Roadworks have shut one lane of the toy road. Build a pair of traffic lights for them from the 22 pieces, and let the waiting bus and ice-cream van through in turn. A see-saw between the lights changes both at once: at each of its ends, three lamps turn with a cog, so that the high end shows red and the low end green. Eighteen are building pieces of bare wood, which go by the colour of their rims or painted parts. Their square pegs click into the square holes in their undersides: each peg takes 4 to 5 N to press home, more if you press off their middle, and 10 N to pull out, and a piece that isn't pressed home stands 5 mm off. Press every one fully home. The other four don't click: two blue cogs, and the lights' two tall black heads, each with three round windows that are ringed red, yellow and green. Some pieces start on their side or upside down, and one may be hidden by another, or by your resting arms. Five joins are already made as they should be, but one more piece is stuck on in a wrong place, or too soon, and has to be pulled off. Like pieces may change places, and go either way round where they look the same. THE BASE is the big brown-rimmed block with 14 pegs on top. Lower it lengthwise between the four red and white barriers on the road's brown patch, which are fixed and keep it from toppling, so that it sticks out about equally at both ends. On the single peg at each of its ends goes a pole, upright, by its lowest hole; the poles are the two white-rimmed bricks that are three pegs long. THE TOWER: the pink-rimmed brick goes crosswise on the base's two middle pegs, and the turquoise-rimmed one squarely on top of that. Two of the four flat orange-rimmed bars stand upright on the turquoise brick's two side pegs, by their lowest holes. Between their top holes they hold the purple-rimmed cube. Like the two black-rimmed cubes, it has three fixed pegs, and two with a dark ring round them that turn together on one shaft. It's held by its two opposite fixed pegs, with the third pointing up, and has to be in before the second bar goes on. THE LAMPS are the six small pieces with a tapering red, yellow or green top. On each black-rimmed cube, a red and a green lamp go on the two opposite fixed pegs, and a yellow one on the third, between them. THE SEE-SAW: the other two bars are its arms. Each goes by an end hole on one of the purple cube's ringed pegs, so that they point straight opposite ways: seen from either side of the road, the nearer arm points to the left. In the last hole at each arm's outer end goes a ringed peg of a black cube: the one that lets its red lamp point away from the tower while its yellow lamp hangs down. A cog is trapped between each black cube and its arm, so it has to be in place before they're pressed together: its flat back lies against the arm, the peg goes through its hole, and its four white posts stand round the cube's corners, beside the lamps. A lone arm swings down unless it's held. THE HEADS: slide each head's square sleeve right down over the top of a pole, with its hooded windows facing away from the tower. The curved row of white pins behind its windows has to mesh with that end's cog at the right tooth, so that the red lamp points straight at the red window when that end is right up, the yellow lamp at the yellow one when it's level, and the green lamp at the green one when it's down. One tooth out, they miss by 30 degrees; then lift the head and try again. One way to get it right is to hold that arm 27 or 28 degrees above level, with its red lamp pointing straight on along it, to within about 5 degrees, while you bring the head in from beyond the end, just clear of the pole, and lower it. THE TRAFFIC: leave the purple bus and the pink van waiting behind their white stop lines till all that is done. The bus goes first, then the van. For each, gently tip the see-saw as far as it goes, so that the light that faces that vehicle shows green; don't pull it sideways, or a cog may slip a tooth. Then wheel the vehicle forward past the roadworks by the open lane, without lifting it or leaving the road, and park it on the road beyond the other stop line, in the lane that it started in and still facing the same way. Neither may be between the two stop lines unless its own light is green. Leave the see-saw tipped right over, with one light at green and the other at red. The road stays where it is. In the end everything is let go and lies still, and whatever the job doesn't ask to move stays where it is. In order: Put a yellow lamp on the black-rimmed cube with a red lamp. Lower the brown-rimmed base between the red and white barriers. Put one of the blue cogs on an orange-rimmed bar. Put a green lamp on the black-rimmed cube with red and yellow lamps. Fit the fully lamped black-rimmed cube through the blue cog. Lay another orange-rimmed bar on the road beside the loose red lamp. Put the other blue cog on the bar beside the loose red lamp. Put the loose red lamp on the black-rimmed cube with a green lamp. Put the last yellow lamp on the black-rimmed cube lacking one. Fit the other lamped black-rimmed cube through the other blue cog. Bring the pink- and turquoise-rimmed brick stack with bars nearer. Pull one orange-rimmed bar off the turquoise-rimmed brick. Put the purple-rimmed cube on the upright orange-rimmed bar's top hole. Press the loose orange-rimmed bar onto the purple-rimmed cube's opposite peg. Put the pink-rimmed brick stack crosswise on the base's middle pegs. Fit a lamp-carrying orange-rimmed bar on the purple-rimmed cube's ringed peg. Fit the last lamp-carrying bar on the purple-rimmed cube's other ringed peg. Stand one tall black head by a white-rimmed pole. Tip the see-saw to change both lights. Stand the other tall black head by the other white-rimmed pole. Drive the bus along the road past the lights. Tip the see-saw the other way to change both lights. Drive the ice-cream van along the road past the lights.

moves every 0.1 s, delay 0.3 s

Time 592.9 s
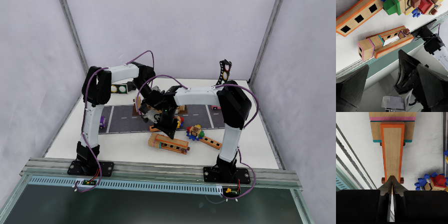C544 R503687399485599505532500595000 L488677430553577464583445505087

R498496502
R498496502
R498496502
R498496502
R498496502
R499497501
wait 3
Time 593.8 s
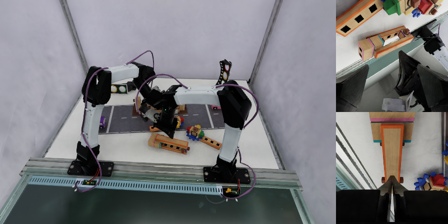C544 R502686400485599505532500595000 L488677430553577464583445505087

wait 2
R500496501
R500492501
R503481502500501500500 L501500499501503500500
R507473502500501501500 L502501498503505500500
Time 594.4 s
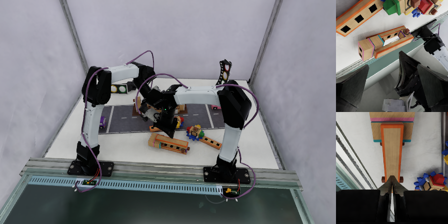C544 R502686399485599505532500595000 L488677430553577464583445505087

R518468505499505503500 L504503494506510501500
R528465508500508505500 L506504492508514502500
R529470508500508506500 L505504493509514502500
R531474511500510507500 L504505494510515502500
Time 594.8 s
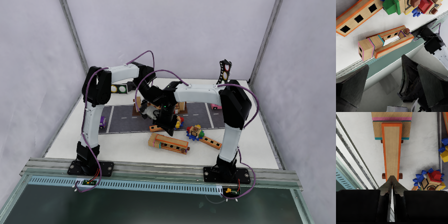C544 R502681400485599505533500594000 L488677430552577463583445503087

R530478513500510509500 L501508493510516503500
R528483514500510508500 L500508494510515503500
R530484516501511510500 L502508492511517503466
R531485514502512510500 L502508492512519503466
